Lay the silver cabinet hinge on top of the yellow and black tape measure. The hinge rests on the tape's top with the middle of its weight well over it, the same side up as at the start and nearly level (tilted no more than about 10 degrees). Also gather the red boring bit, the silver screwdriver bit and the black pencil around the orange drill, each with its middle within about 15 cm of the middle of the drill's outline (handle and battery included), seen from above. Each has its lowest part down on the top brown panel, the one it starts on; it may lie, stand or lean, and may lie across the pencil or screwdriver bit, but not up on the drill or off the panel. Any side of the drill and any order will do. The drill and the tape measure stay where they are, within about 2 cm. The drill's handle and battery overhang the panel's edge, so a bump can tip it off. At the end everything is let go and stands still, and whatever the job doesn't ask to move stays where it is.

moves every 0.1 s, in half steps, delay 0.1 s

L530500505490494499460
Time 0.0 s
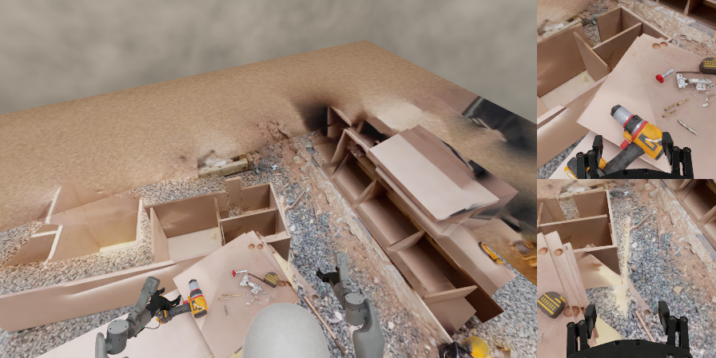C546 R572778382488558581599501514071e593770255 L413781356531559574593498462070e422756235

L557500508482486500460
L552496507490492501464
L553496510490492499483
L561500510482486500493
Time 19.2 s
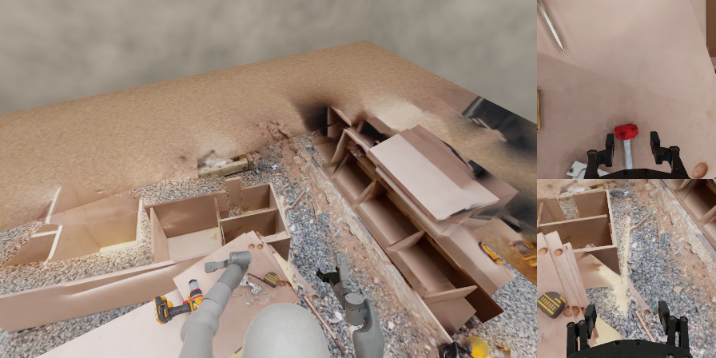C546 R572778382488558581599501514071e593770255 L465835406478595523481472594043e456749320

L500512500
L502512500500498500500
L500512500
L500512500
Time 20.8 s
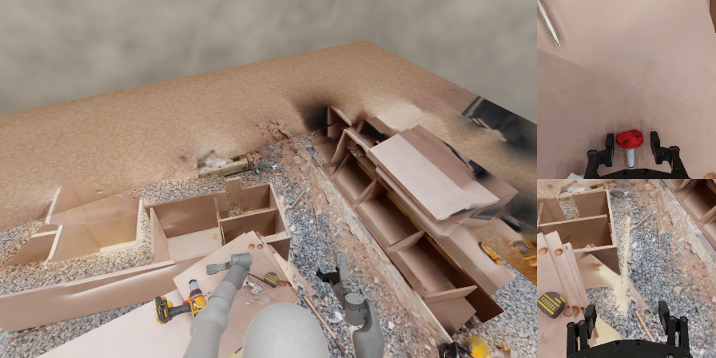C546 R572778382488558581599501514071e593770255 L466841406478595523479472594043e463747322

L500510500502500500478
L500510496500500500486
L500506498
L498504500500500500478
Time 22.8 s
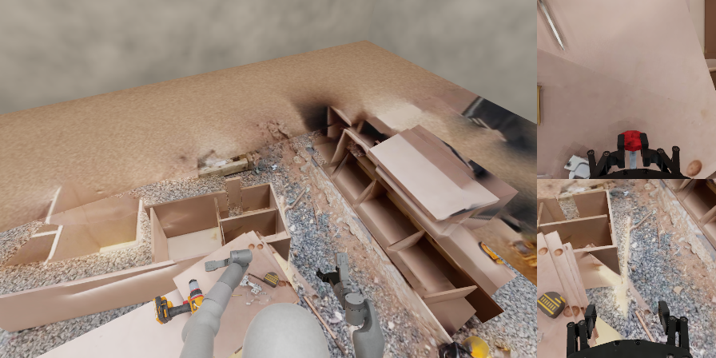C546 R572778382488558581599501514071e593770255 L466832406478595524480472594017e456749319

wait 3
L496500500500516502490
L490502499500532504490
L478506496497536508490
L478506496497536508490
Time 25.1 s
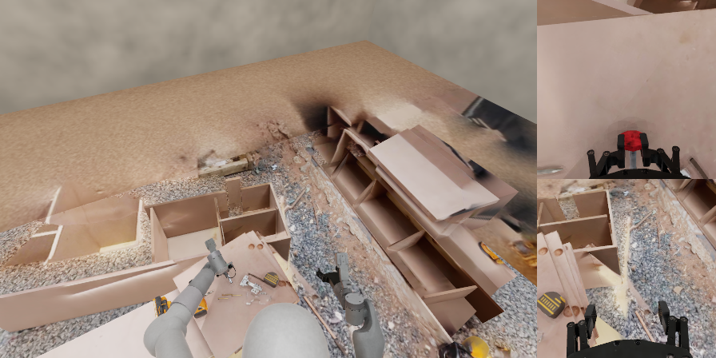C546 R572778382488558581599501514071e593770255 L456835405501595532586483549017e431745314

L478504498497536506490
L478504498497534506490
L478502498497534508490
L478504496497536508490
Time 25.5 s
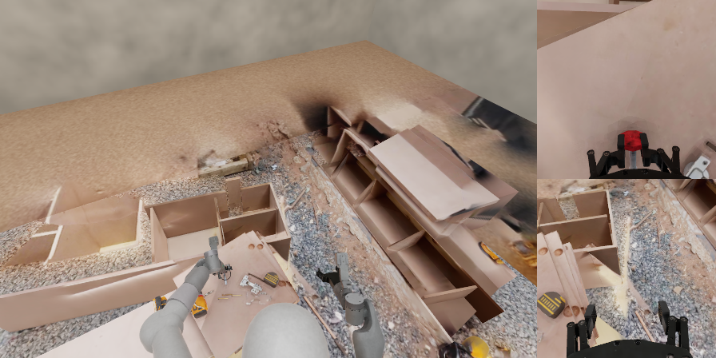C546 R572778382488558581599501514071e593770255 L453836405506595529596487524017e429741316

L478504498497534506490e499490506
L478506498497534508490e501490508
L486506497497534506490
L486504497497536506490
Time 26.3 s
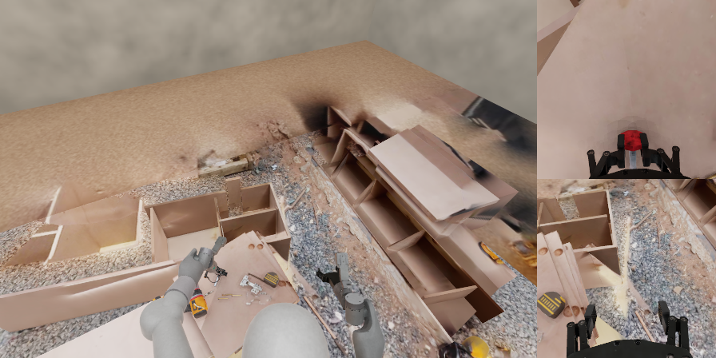C546 R572778382488558581599501514071e593770255 L448838403513597521595494471017e431734321

L488508497497536506490
L486508495499536508490
L486508495499536508490
L489508493499536506490
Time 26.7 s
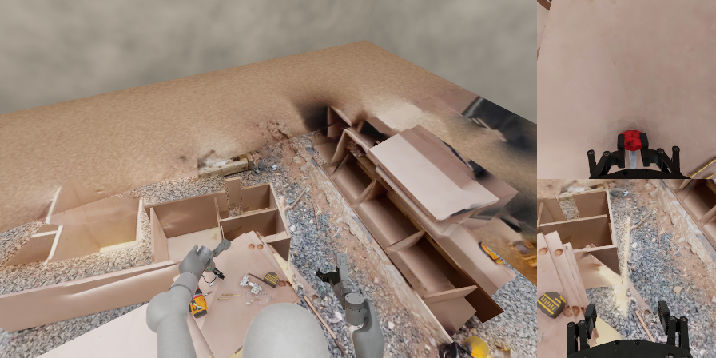C546 R572778382488558581599501514071e593770255 L446840402514598516584497446017e435733324

L487508493501536508490
L485506492503536508490
L478508484500524504490
L470508475496510502490
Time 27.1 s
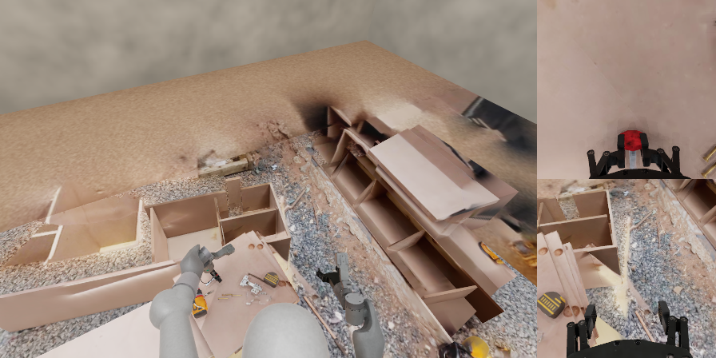C546 R572778382488558581599501514071e593770255 L444841401514598514568501427017e437733325

L464510476
L476508479496502502490
L480506482
L481504486
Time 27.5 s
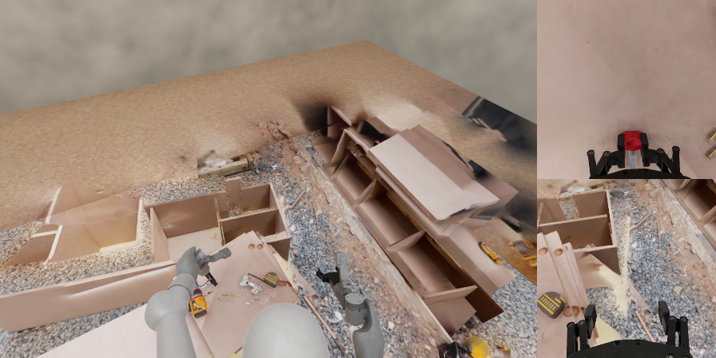C546 R572778382488558581599501514071e593770255 L440842397513598511566499425017e434732324

L481502488
L485502490
L487502493
L487502493
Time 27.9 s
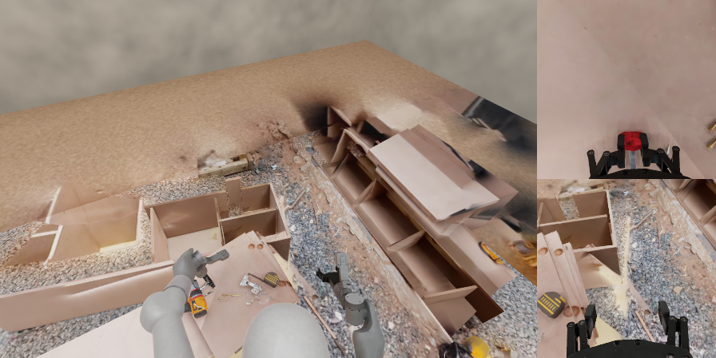C546 R572778382488558581599501514071e593770255 L437842394513599511566499425017e431732323

L487502491e481504488
L489500493e485504490
L499502494
hold
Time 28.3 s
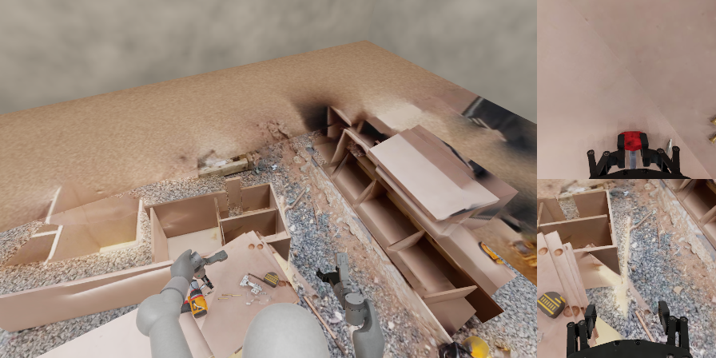C546 R572778382488558581599501514071e593770255 L436842393513599511566500425017e429732321

L498500498500500500523
L498500498500500500523
L496500500500500500519
L496500500500500500505
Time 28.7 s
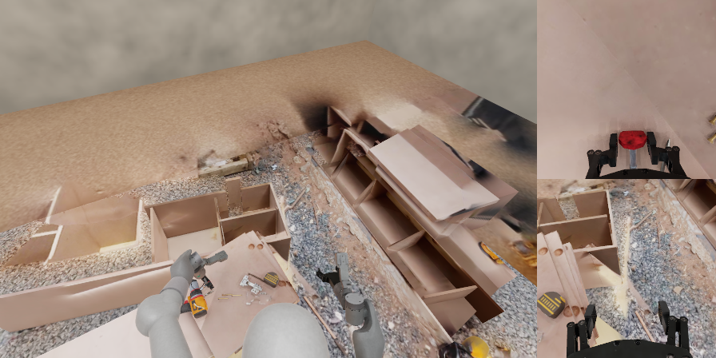C546 R572778382488558581599501514071e593770255 L436843393513599511566499425037e428732321

hold
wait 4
L506474505
L513448509
L512444517502486500500
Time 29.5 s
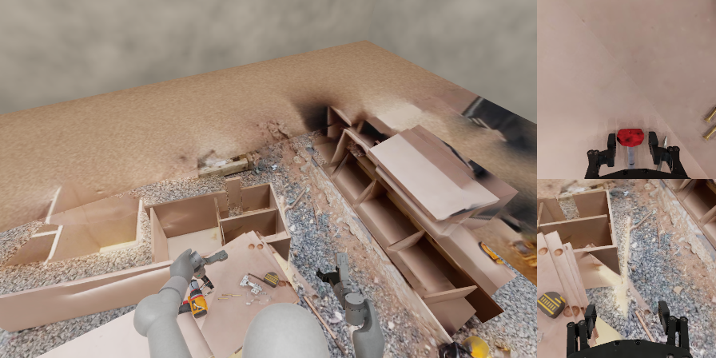C546 R572778382488558581599501514071e593770255 L436839393513599510566499425039e427730321

L512456517504472500500
L523470510502466500500
L532476505502464498500
L536484502502466498521
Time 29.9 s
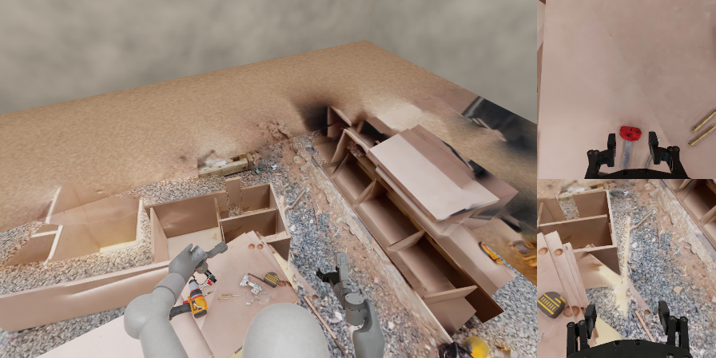C546 R572778382488558581599501514071e593770255 L440831396510598514580501440039e422726320

L534490498500466500520
L539492496500464498513
L541494494502464498500
L539498492502466498500
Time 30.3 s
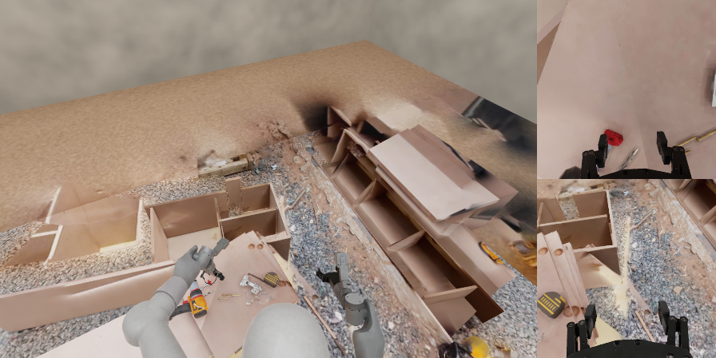C546 R572778382488558581599501514071e593770255 L446829396505598518593502464059e421731317

L541498492500466498500
L545500493500466498500
L547500493500466498500
L543500492500466498500
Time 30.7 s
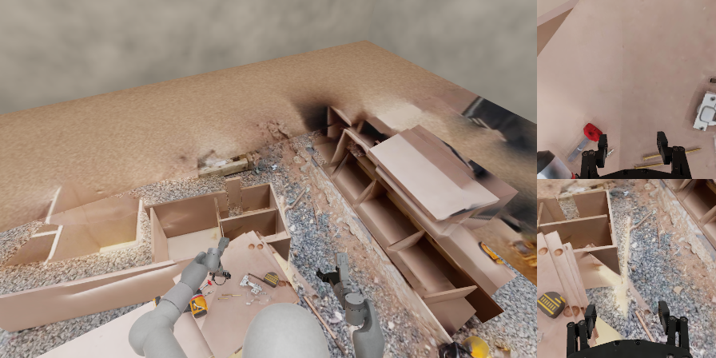C546 R572778382488558581599501514071e593770255 L453828395500598520599502490059e423739313

L545500495502466498500
L543500494502464498500
L543500492500466498500e526516505
L543500494500466498500e525512507
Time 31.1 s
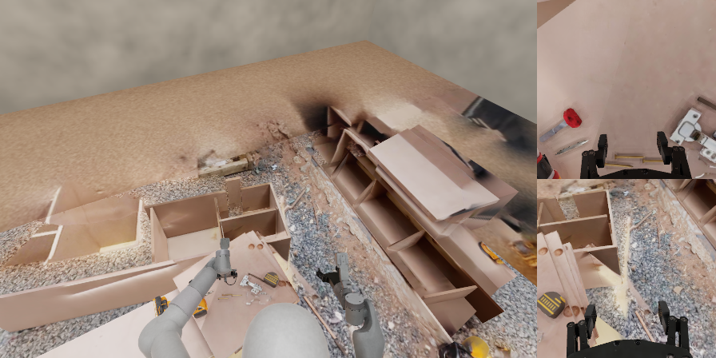C546 R572778382488558581599501514071e593770255 L460828394495598520599502517059e429745313

L541498494502466500500
L543498492502466500500
L543500492500466498500
L545500493500466498500
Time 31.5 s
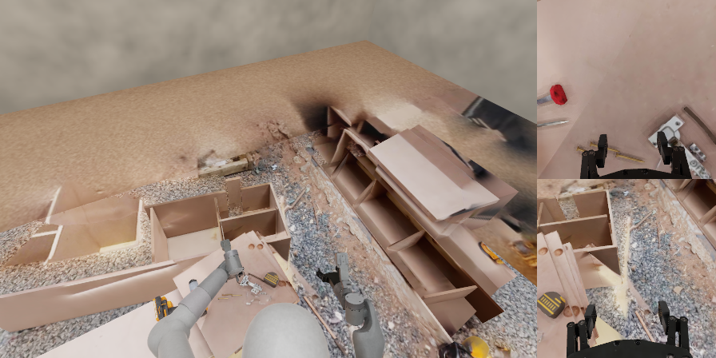C546 R572778382488558581599501514071e593770255 L467827393489597520591501542059e434747314

L541500494500464500500
L541502492500464500500e534498518
L541502494502466498500e530492519
L535500496502468502500
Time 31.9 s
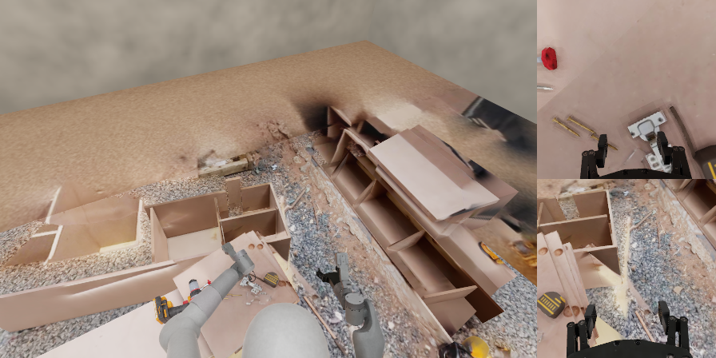C546 R572778382488558581599501514071e593770255 L475828392485597517576500565059e442749316

L539500494500466500500
L536500498502466502500
L532502497502468502500
L522502498500482502500
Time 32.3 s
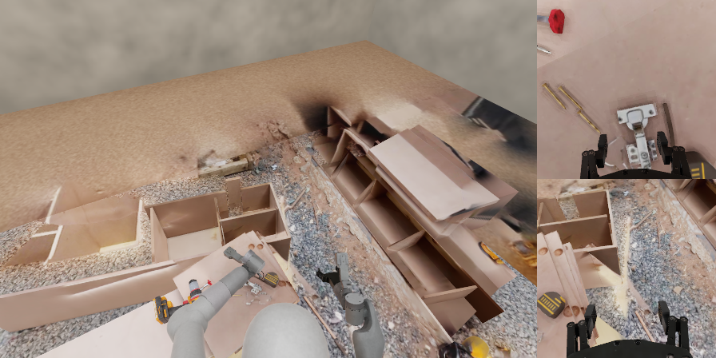C546 R572778382488558581599501514071e593770255 L483828391481597514556499583059e448745321

L514508499500492502500
L510514497500494500500
L512514497500496500500
L510512497
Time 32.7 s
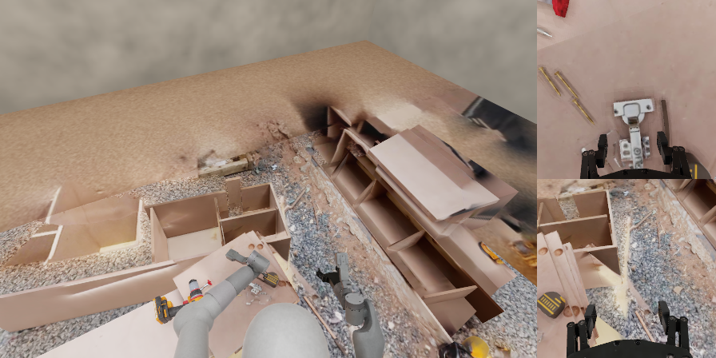C546 R572778382488558581599501514071e593770255 L485830391479597512550500587059e453745322

L512510497500496500500
L508512497
L508512497
L508510497500496500500
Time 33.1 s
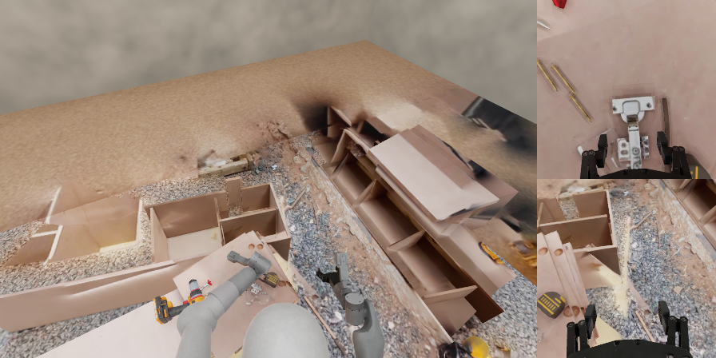C546 R572778382488558581599501514071e593770255 L487832390479597512548499588059e455745322

L508506499
L506502499
hold
hold
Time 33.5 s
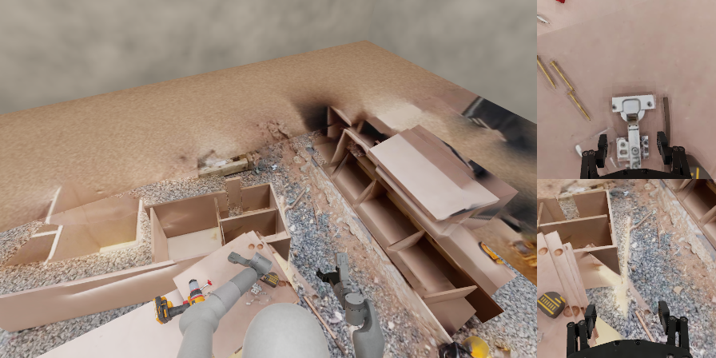C546 R572778382488558581599501514071e593770255 L488833390479597512546499589059e457746322

hold
L504522502
L504544502
L502546498
L500536496
L500518498500502500460
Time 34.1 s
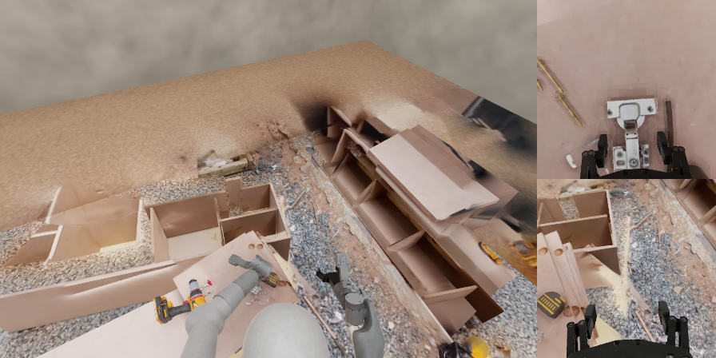C546 R572778382488558581599501514071e593770255 L488840391479597512546499589059e461747322

L500506498500502500460
L498500500500500500460
L498500500500500500461
L498500500500500502461
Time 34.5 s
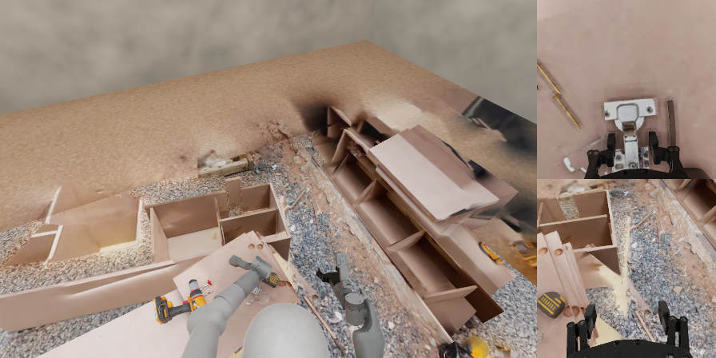C546 R572778382488558581599501514071e593770255 L488841391479597512546499589040e463747321

L498500500498500502461
L498486500
L498470498
L500436502
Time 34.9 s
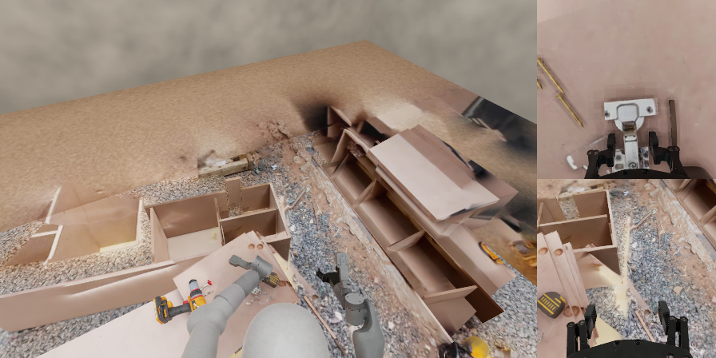C546 R572778382488558581599501514071e593770255 L488840390479597511546500589040e462746322

L500412504
L501440510e464476514
L495478510
hold
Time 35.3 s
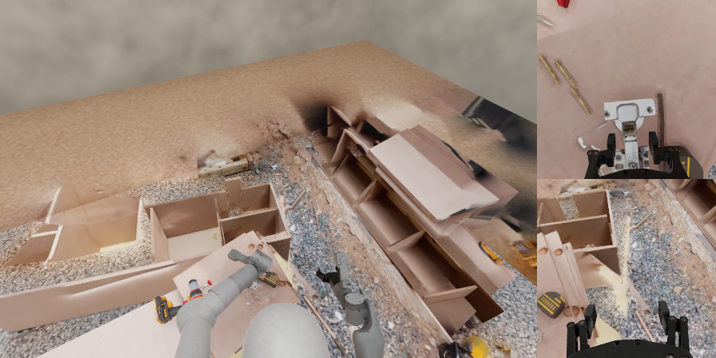C546 R572778382488558581599501514071e593770255 L488828390479597511546500589040e455743324

hold
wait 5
L519500506500514500490
L541500510500530500490
L555498514502536498490
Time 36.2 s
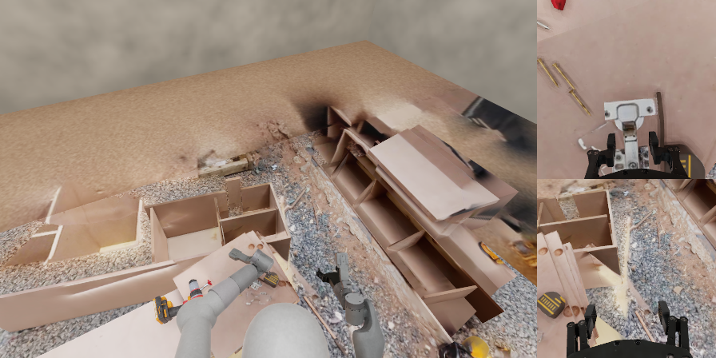C546 R572778382488558581599501514071e593770255 L490828391479597512552500585040e456742324

L551498513502536498490
L549498513500536500490
L551498513500536500490e532502499
L553500514502536500490e532504497
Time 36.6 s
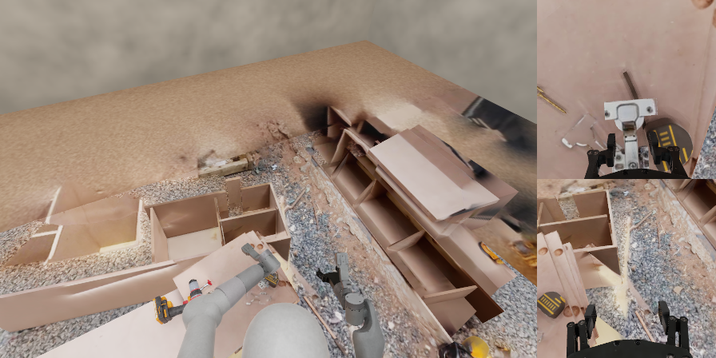C546 R572778382488558581599501514071e593770255 L500827394483597518573500568040e460741325

L554504506498534498490
L532502503500520500490
L525502507502516500490
L529506507500520500490
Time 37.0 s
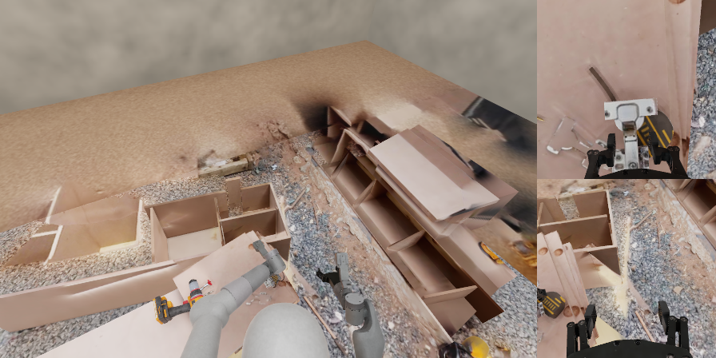C546 R572778382488558581599501514071e593770255 L508828395487597521585500553040e466741326

L532506505500520500490
L521502506500512500490
L514508503
L512510503
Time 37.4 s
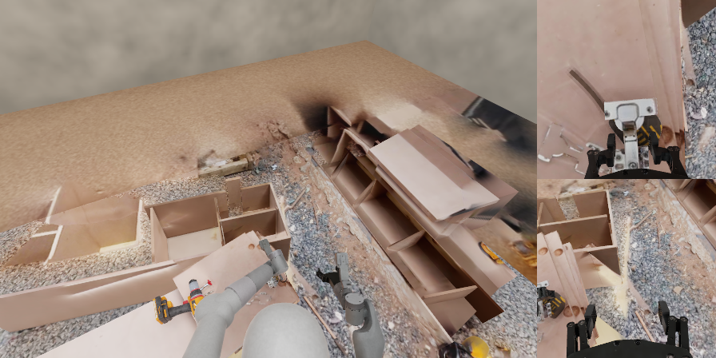C546 R572778382488558581599501514071e593770255 L512829397490597522590500544040e470740326

L510512499
L510512499
L510512499
L510512499
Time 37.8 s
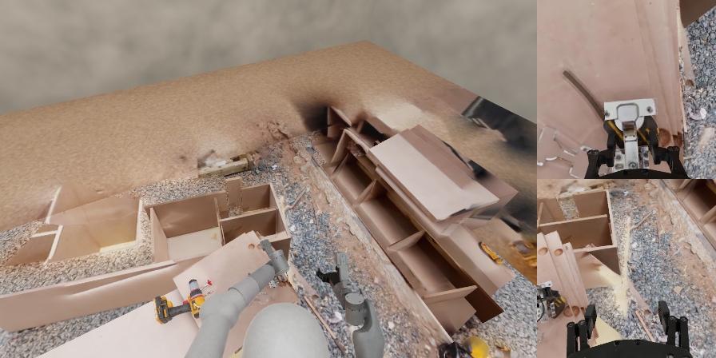C546 R572778382488558581599501514071e593770255 L514831397490597522590500544040e473740325

L508508497
L504504496
L504502498
L504500498500502500521
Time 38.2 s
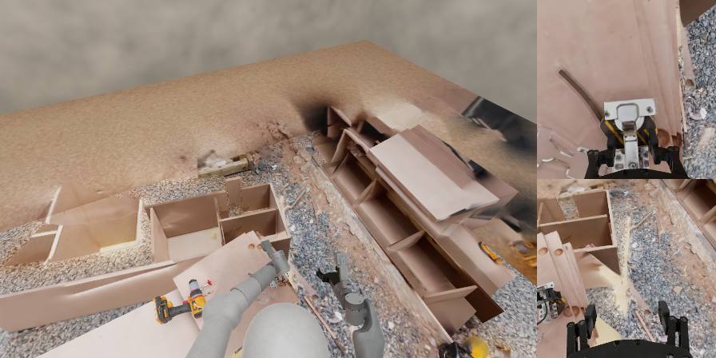C546 R572778382488558581599501514071e593770255 L514832397490597522590500544040e475739325

L504500498500502498521
L504500498500502498518
L498502498500500500505
hold
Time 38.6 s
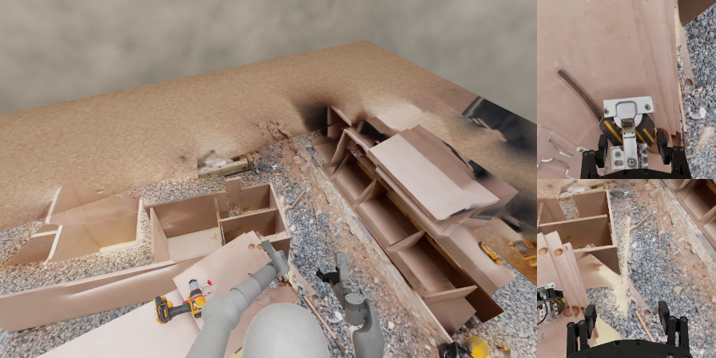C546 R572778382488558581599501514071e593770255 L515832397490597522590499543059e475740325

hold
hold
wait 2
L500472500
L500444500
